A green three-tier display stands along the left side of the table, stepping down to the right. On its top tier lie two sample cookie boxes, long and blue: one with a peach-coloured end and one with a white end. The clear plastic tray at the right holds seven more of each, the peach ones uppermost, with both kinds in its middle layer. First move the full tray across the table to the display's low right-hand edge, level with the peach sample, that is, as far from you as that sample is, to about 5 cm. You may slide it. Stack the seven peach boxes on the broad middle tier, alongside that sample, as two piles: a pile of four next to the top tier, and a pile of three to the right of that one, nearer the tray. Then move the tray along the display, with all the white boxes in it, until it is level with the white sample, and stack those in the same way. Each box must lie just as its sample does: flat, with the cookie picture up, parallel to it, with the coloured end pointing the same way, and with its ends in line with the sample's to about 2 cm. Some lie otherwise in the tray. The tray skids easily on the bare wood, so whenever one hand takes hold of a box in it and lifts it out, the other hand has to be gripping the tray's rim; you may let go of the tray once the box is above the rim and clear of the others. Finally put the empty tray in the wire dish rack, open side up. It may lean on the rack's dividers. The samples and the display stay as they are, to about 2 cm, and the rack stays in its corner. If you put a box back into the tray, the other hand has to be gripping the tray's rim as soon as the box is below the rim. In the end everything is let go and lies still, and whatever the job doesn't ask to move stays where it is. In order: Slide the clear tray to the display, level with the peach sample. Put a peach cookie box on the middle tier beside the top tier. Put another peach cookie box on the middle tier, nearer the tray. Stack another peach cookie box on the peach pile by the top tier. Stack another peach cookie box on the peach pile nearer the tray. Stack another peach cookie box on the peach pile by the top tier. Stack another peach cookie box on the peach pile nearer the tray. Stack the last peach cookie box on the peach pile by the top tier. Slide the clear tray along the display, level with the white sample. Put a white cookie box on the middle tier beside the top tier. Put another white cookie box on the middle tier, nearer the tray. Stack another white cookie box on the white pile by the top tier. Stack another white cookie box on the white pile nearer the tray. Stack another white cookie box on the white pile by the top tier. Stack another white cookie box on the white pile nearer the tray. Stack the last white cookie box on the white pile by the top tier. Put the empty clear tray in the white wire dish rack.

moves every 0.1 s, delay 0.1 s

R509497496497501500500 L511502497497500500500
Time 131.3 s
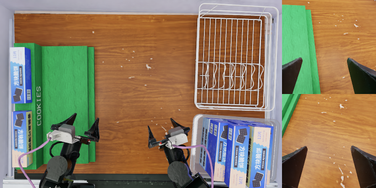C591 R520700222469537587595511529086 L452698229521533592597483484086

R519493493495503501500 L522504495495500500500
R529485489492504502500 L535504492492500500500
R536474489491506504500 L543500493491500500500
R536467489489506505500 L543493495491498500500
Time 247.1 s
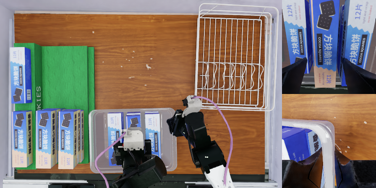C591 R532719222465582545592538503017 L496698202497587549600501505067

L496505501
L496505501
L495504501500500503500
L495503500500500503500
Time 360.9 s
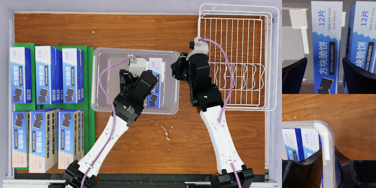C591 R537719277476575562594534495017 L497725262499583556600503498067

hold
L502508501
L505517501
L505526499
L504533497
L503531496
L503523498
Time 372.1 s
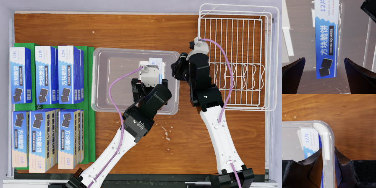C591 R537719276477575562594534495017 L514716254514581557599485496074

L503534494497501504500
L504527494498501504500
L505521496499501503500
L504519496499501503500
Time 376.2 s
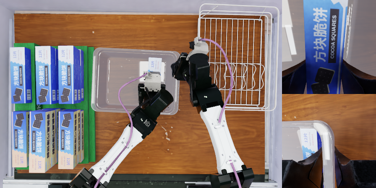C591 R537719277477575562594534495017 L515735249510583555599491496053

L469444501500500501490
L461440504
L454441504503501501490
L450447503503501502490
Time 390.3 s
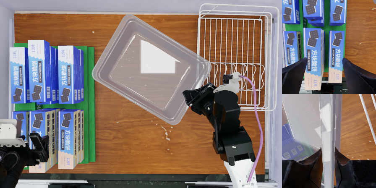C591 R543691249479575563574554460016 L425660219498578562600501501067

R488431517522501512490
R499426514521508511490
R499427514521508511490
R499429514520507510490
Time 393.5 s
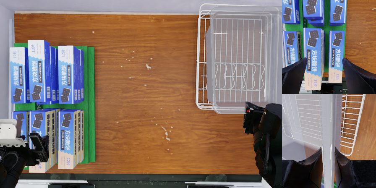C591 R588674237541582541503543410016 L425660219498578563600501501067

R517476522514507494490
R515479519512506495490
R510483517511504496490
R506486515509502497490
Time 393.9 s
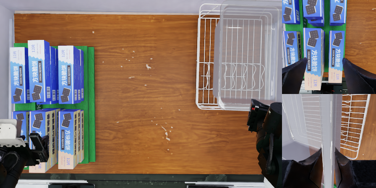C591 R592671240547577543500549413016 L425660219498578563600501501067

R501491512506500499490
R499495507504499500490
R497498504
R497501501
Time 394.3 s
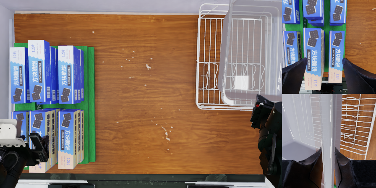C591 R593668243549574547500554416016 L425660219498578563600501501067

R497502500
R498502499
R497503498
R498503498
R498503498
R498503498
R498503498
R498503498
R498503498
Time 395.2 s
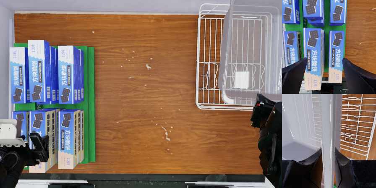C591 R593668244548574547500554416016 L425660219498578563600501501067

R498501498
hold
R499498499
R500498499
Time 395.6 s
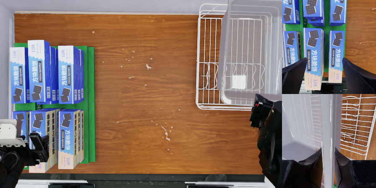C591 R592669243548574547500553415016 L425660219498578563600501501067

R500498499
R500498499
R500498499
R500498499
R500498499
R500498499
R499506502497500500490
R499514504493500500490
R499526507487501500490
R500537510482501500490
R500546512479501500490
R501551508477501500490
R500546501477501500490
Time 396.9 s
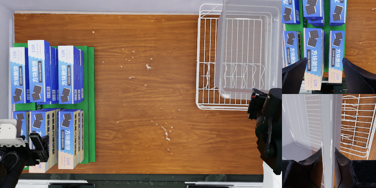C591 R593678249547579538500543410016 L425660219498578563600501501067

R500538498479501500490
R499530496482501500490
R499526494484501500490
R499523491485501500490
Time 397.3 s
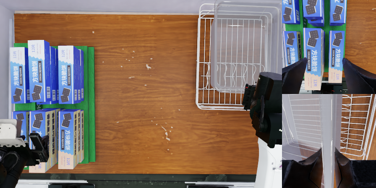C591 R593686252547584529500533405016 L425660219498578563600501501067

R499523489485501500490
R499520487486501500514
R499517486487501500506
R499515486488501500505
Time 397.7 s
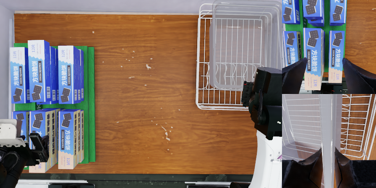C591 R593685255547583530498535406025 L425660219498578563600501501067

R499525477482500499500
R499534472478500499500
R498535472478499500500
R498534472478499500500
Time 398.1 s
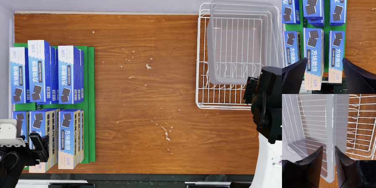C591 R593683257547582533498538408022 L425660219498578563600501501067

R498533473479499499508
R498528473480499499508
R499519472482499500516
R501510473486500500510
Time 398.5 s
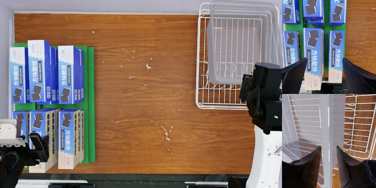C591 R592690257547584526498531405032 L425660219498578563600501501067

R502504476488500500524
R502504476488500500517
R500497475492500500512
R499492472495500500500
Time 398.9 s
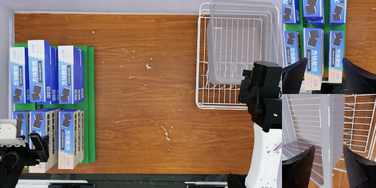C591 R592689258547584527498531405055 L425660219498578563600501501067

R496482468501500500500
R494466467508500500500
R492449469516500500500
R492440473521500500500
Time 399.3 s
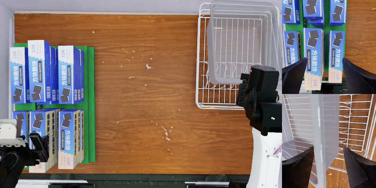C591 R590686253547583531499536407055 L425660219498578563600501501067

R493450468517501500500
R493465463512501500500
R493477458508501500500
R493482455506501500500
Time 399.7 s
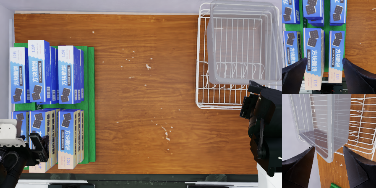C591 R587672248547574548499554416055 L425660219498578563600501501067

R494481453505501500500
R495479454506501500500
R497484457504501500500
R498490461502501499500
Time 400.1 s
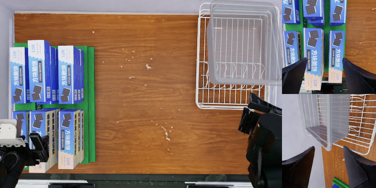C591 R584664238546569556499564423055 L425660219498578563600501501067

R500499470
R501506478496501499500
R503511482494501499500
R503512484493501499500
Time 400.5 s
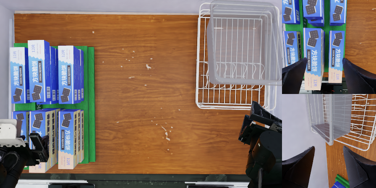C591 R583660235547566559498567426055 L425660219498578563600501501067

R503513483493500499500
R503512483493500499500
R502511484493500499500
R502505486495500500500
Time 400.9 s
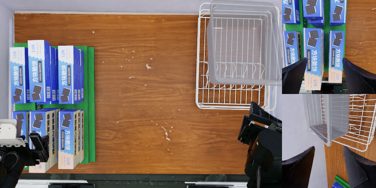C591 R583663234547567557498565424055 L425660219498578563600501501067

R502503489496500500500
R501502493
R501503496
R500502499
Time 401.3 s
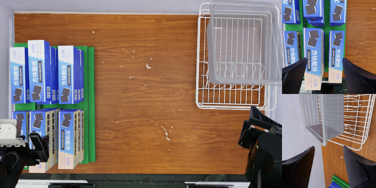C591 R584663231548569555498563422055 L425660219498578563600501501067

R500501501
R500500502
R500500502
R499500502
R498500503
R498500502
R499500502
R499500502
R500500502
R499500502
R499500502
R499500502
R499500502
R500500502
R499500502
R500500502
R499500502
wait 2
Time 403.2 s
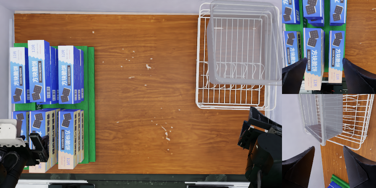C591 R583663231547569555498563422055 L425660220498578563600501501067

done
